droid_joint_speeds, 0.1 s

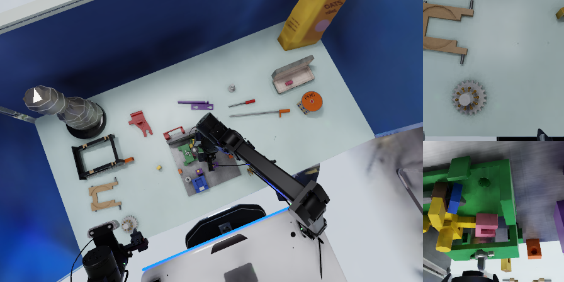R joints 27 120 95 -44 -23 135, 403 -23 78, 12 50 -86, -97 24 0, 27. L joints -9 56 61 -66 -4 -9, 230 272 194, 47 -1 -88, -2 -100 0, 79. Camera 284 -35 968, 14 -6 -99, -37 -93 0

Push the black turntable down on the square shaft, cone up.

[0.09, 0.07, 0.12, -0.02, 0.03, 0.08, 1.00, 0.00, 0.00, 0.00, 0.00, 0.00, 0.00, 0.10]
